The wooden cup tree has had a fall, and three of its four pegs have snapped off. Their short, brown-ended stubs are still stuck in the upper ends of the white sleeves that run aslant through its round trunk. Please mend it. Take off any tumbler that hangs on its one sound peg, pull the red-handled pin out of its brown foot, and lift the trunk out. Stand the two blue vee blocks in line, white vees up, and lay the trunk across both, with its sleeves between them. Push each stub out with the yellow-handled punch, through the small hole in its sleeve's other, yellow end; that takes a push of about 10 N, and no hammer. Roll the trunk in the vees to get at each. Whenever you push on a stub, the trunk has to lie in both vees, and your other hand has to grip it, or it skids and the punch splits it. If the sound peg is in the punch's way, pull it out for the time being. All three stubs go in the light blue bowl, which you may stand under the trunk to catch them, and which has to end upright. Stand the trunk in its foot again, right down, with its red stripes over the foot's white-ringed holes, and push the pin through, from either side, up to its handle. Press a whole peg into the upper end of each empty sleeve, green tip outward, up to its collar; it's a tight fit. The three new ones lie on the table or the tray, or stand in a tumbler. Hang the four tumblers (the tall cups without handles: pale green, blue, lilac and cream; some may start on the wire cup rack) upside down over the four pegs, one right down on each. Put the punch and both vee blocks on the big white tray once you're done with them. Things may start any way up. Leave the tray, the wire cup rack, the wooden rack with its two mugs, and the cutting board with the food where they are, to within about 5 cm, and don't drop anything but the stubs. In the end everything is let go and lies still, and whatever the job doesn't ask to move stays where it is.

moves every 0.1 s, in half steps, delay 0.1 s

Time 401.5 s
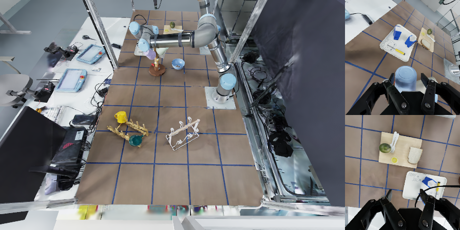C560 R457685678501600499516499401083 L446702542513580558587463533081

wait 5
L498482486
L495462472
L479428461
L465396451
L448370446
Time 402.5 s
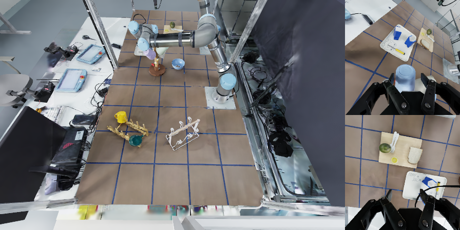C560 R457685678501600499516499401083 L445698540513580558587462533081

L436354440500498502500
L443364414500492502500
L453376389500486502500
L471408393500486500500
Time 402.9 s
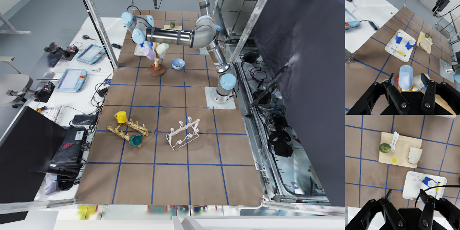C560 R457685678501600499516499401083 L439682533512580558587463534081

L483436406500488500500
L494452424500490500500
L498468438500492500500
L500474444500492502500
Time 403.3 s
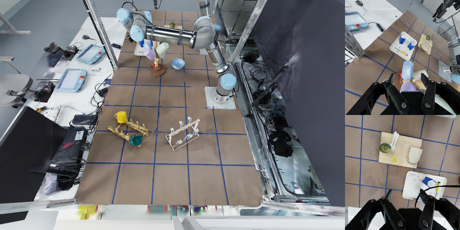C560 R457685678501600499516499401083 L436673521509580559584463538081

L502480448500492502500
L504482448500492502500
L503484454500494502500
L503484454500494500500
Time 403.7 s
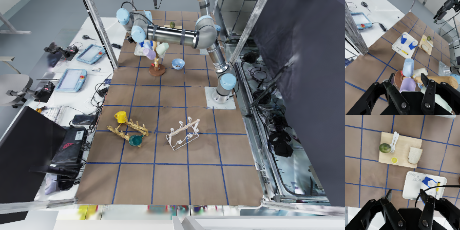C560 R457685678501600499516499401083 L436671515507580559583463541081

L503484454500494500500
L505484452500494500500
L505484452500494500500
L504484450500494500500
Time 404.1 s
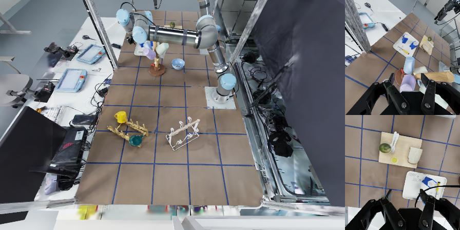C560 R457685678501600499516499401083 L436669510505580559582463543081

L504484450500494500500
L504484450500492500500
L505484454500494500500
L505484454500494502500
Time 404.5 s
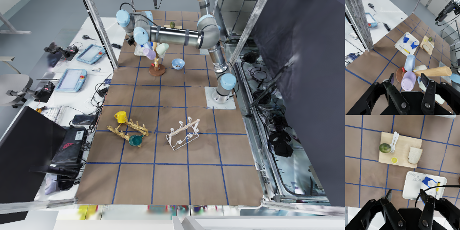C560 R457685678501600499516499401083 L437668504504580559581463545081

L505484454500494502500
L505484452500494502500
L503484452500492500500
L503484452500492500500
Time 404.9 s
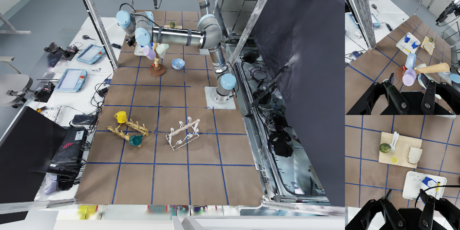C560 R457685678501600499516499401083 L437666499502580559580463547081

L505484452500492500500
L504484450500492500500
L505484454500494500500
L505484454500494500500
